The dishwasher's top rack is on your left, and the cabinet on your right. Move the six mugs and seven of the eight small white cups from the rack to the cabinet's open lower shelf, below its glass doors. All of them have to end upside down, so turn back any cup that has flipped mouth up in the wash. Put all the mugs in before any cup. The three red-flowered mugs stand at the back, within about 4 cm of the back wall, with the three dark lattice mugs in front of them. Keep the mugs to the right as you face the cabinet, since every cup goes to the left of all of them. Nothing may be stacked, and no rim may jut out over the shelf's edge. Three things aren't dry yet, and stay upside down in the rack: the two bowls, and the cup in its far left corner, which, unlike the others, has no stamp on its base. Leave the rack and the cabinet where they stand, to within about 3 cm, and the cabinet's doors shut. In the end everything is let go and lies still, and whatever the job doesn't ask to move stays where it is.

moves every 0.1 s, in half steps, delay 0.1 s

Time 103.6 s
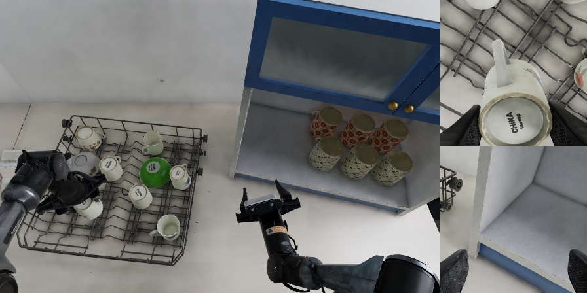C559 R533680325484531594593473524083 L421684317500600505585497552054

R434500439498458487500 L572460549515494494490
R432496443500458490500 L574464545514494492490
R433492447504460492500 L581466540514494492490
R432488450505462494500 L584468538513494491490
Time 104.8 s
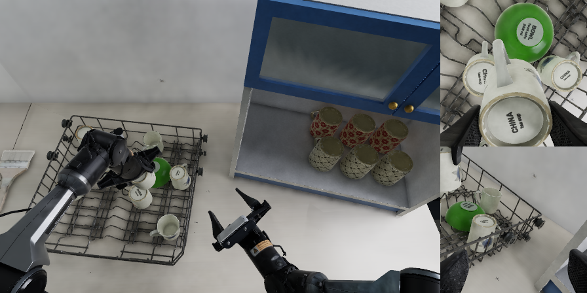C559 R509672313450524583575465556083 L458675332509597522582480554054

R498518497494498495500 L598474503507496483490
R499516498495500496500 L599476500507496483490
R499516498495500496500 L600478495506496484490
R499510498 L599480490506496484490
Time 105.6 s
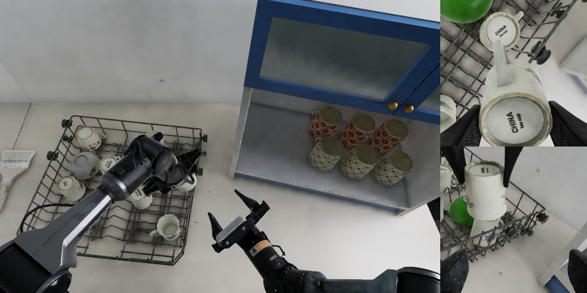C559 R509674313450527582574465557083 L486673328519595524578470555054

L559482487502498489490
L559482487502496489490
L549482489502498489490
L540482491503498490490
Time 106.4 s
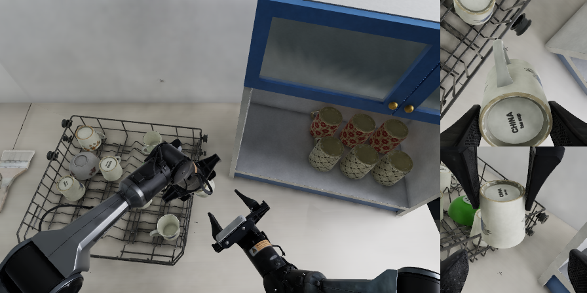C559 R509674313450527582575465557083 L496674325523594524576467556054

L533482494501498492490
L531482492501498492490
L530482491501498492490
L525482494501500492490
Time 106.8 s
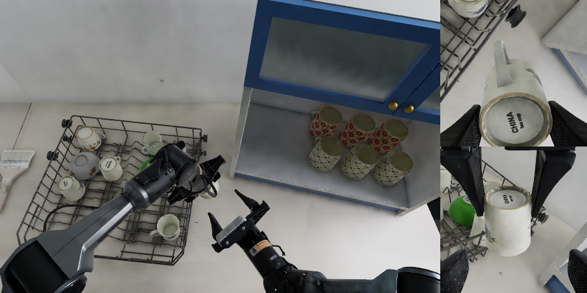C559 R509674313450527582575465557083 L499674324524594523576467556054

L520480498503500493490
L516480498503498493490
L514480499503498493490
L514482499503498493490
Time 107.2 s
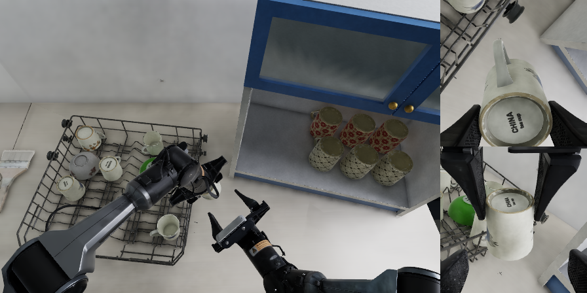C559 R509674313450527582575465557083 L499674323524594523576467556054

L514482499503500493490
L512484499503500493490
L507488500
L504490499
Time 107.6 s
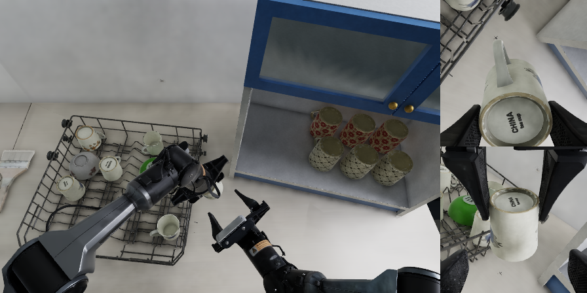C559 R509674313450527582575465557083 L501673323526594524575465556054

L502492499
L500494500
hold
hold
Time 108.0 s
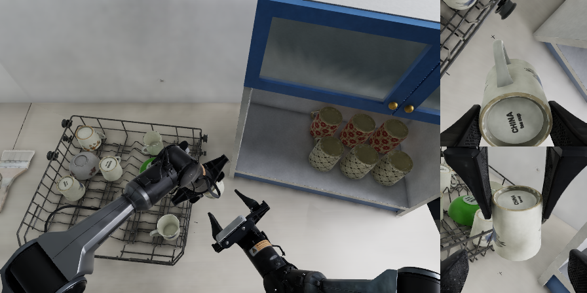C559 R509674313450527582575465557083 L501672323527593524574464556054

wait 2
R488506518
R475510538503500498500
R467514553
R463514558
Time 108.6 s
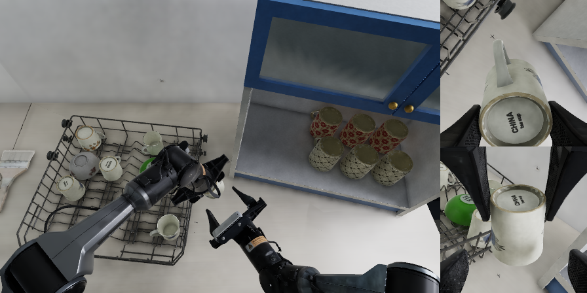C559 R506677318451528583574463556083 L501672323527593524574464556054

R465512555
R467510551
R477506536
R485504523
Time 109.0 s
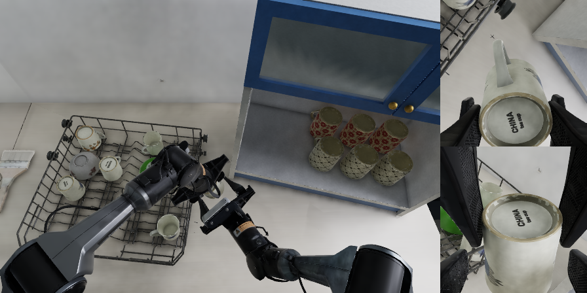C559 R501679327451527583574463556083 L501672323527593524574464556054

R493502510
R496500505
hold
R500500503
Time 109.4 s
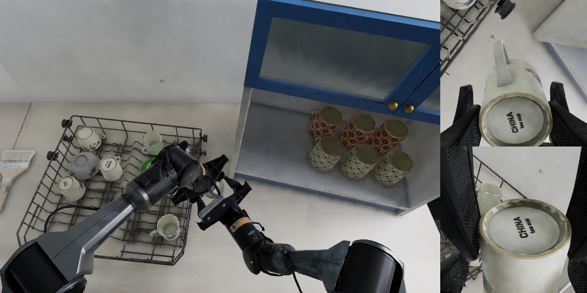C559 R500679327451527583574463556083 L501672323527593524574464556054

hold
hold
R501498502500500500460
R501500502500500500460
R498500501500500500472
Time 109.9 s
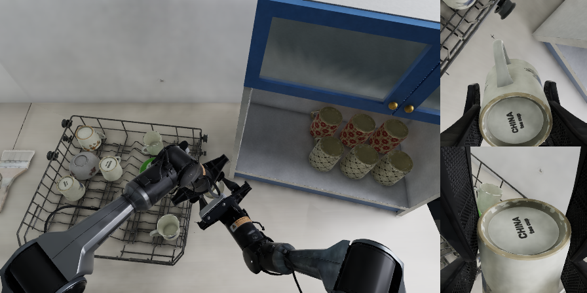C559 R500679328451527583574463556059 L501672323527593524574464556054

R498500501500498500483
R498500501500498500483 L500498500500500500529
R500500500500500500483 L500498500500500500529
R510502500505502504490 L496488495500500500520
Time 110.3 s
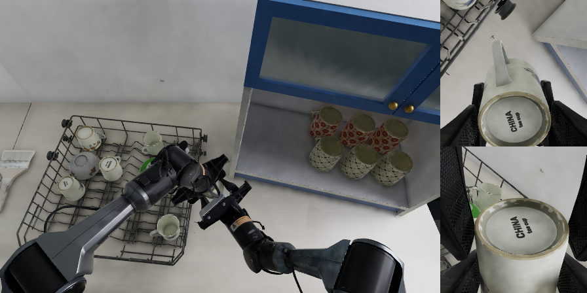C559 R500680328450528582573463557059 L501671324528593525574463556078

R521502502509502509490 L493482493
R547506511505504511490 L473474500498498504500
R564510518498506511490 L453472507497494507500
R578508523494508512490 L434484518495490511500
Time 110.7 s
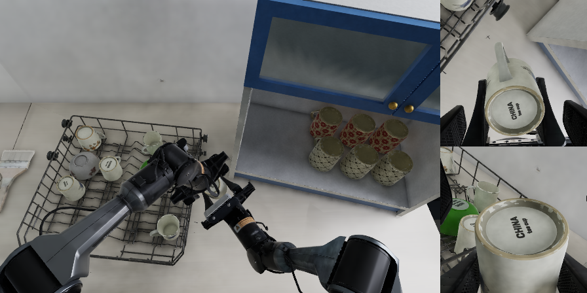C559 R505682329451525583576466555059 L500667324528592526573462557081

R580506522491510511490 L421494530495488511500
R580502519489510513490 L417506535497488512500
R579504514488510511490 L414512538497488512500
R579512510485510511490 L413516533497488512500
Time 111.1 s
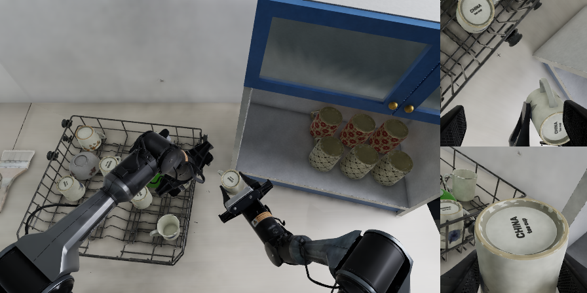C559 R518684334455529584581474552059 L489664330525593528569463563081

R578518506483510510490 L411520530495488514500
R575514512484514512490 L408524527493488515500
R574510521485516513490 L409524524493488515500
R560492538492514516490 L406526521493490515500
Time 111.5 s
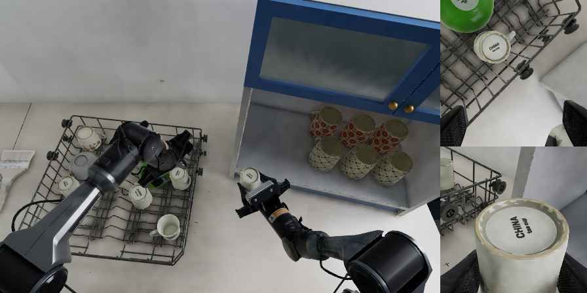C559 R533688338461535585587486546059 L474666337518594530564466569081

R546478551497512517490 L407526518491490514500
R528464563504508516490 L406526513491488514500
R520458572508506514490 L405526512491488514500
R517464574508504511490 L405528509489488513500
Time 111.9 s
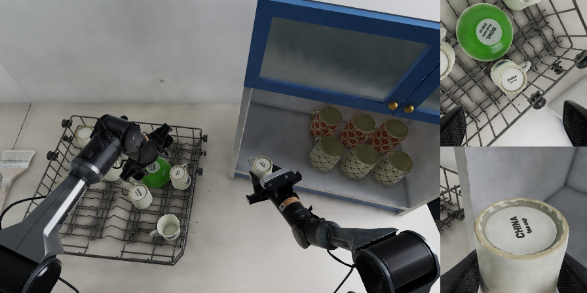C559 R538684347462532587591493542059 L463667341513595530560468573081

R515472576507504510490 L405526505489488513500
R515478576506504508490 L405528502489488513500
R516482577505504506490 L404528497489488513500
R519488578504504505490 L405528495488488511500
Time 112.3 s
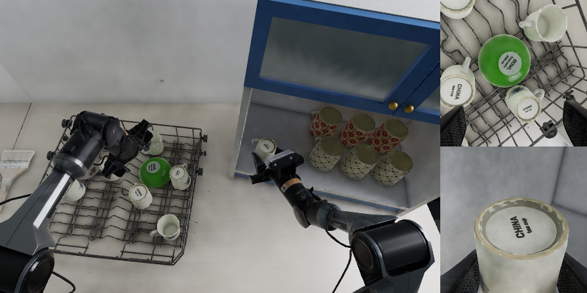C559 R540680360463528589592496539059 L449669343508595529555472579081

R519492578504504505490 L405526492488488511500
R519496578502504503490 L406524489488488511500
R520500576 L406526486487490509500
R522504575502504503490 L406526482487490509500
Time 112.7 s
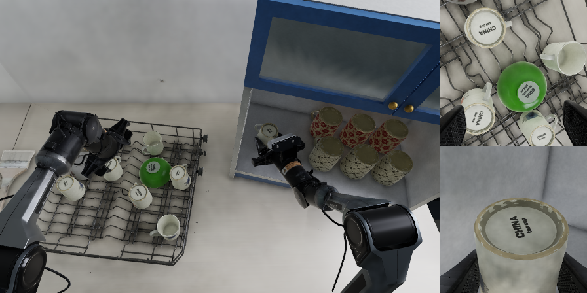C559 R543681373465527590593497537059 L435671344503596527549475583081

R525506576502504503490 L406526476487488509500
R525508573501506502490 L409526472486488508500
R527510575501506502490 L409526472486488508500
R522510575 L409526469486488508500
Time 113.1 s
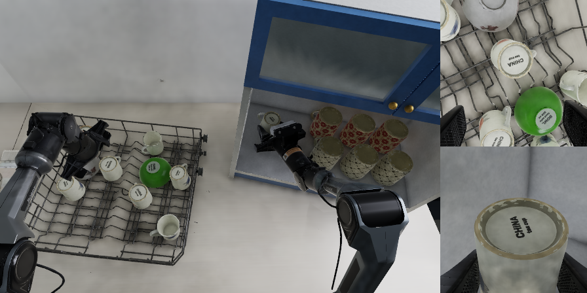C559 R547684385467527591594498534059 L421673343499597525543478588081

R518510576501504502490 L411526465486488508500
R502506575 L413530461483488507500
R489504574 L415530460482488506500
R481504570 L424536459482490506500
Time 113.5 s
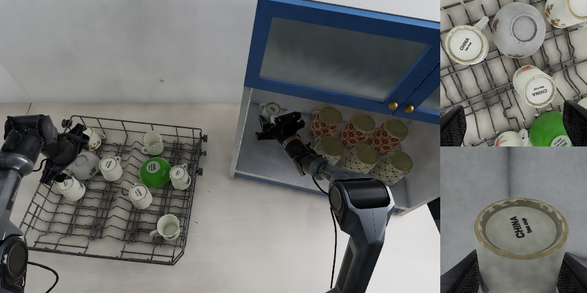C559 R549687398469527591595499532059 L407675340494597522536482592081

R480504561 L434542459482492503500
R475502548 L446544463482494503500
R481508526 L463546472484498502500
R487512509500498500490 L476544483486500501500
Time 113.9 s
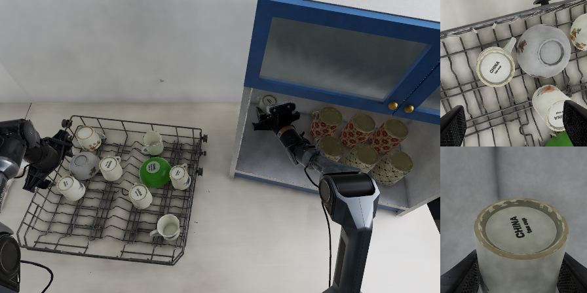C559 R547691407470528591595499532059 L398678336493598517531486594081

R491512501 L485544489487500499500
R493508500500500500490 L489540491488500501500
R494504502 L489536491488502501500
R493502500502500499490 L490534490490502500500
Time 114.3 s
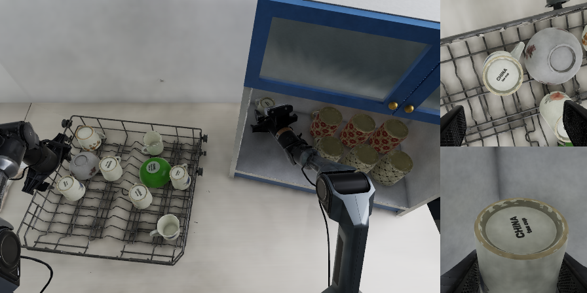C559 R547695406470530590595500532059 L397682336493599514531489594081

R494502502 L487534489490500500500
R494500502 L487534489491500501500
R494496502 L492530489491500501500
R493492500 L493526487491502501500
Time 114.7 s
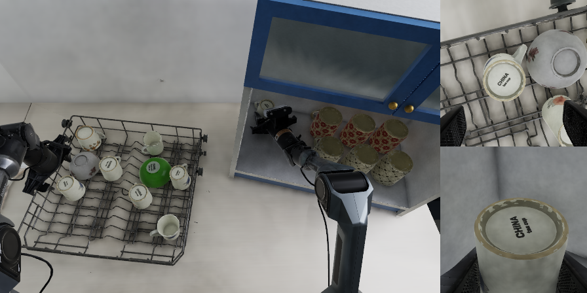C559 R547697406470531590595499532059 L396684336493599513531489595081

R493490500 L493522487491502501500
R493490500 L493520487491502501500
R493492500 L493520487491502501500
R493492500 L493518487491502501500
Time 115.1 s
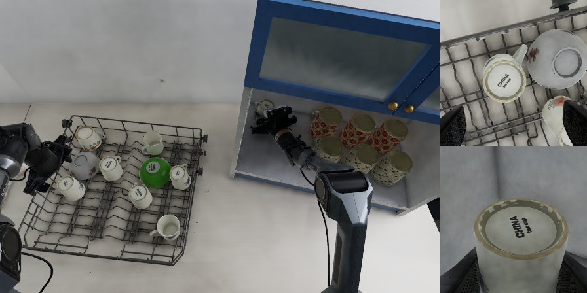C559 R547697406470531590595499531059 L396685336493599513531490595081

R493492500 L496516488493500500500
R496492501 L499510491
R497492500 L498504494
R500494500
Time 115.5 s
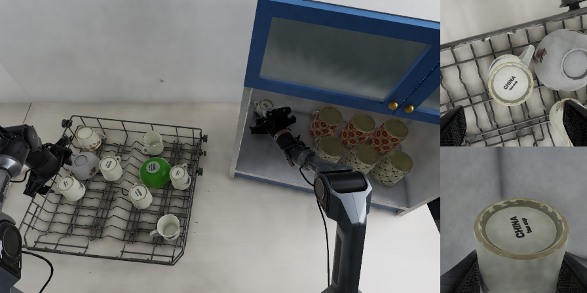C559 R546697406470530591595499532059 L395687335493599510531492595081

R500496500
R500496500
hold
R500498500499500498515 L500522503494500499500
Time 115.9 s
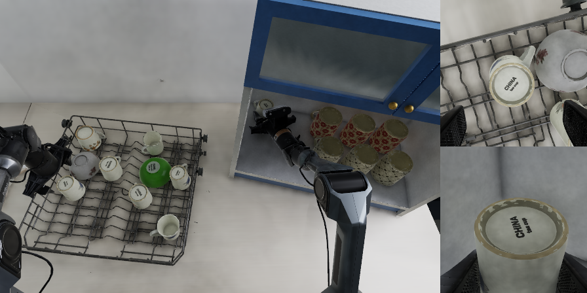C559 R546696406470530591595499532059 L395687335493599510531492595081

R500498500499500498515 L498544504490500497500
R502498499497500500511 L496560508489500498500
R502498499 L494562509490500497500
R506496481 L494556512
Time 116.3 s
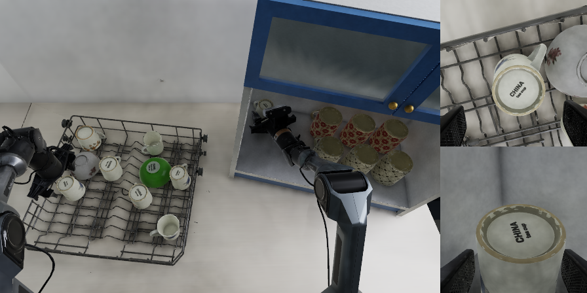C559 R546695407470529591595499532072 L395696334495600502531500595081

R511494465 L494550512
R521488443 L495536511
R525482432 L499526508
R517480424 L497512507
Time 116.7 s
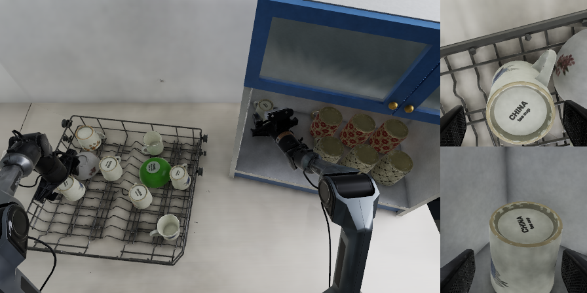C559 R547693399469531590595500532072 L394703335495600501531501595081

R510480421499504498500 L497506507
R496486419498506497510 L499502506
R489490419496508495510 L499502506
R479496419495508494505 L499502506
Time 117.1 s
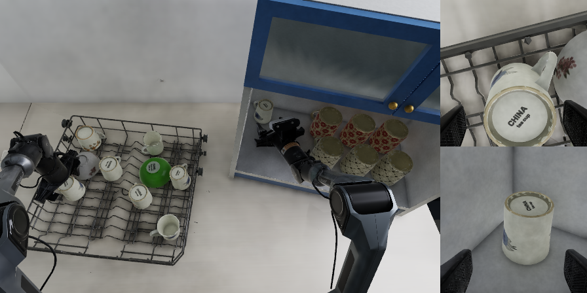C559 R548689386472532591595498530081 L394704335495600501531500595081

R479500416494508492500 L501502504
R482502417494506492500 L500502503503500500460
R485504417494506492500 L501502502501500502460
R485506417495506489500 L501500502501500502473
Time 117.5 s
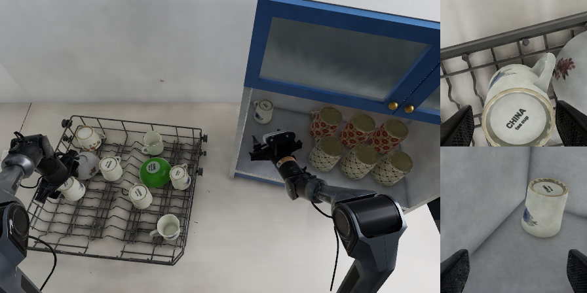C559 R544688372476536590596495527082 L394704335495600502531499595054

R484506416495504489500 L500500500500500500488
R484506416495502486500 L498478501503500500488
R484504416495500486500 L498456501503500500488
R480502418497498485500 L500428500507500503490
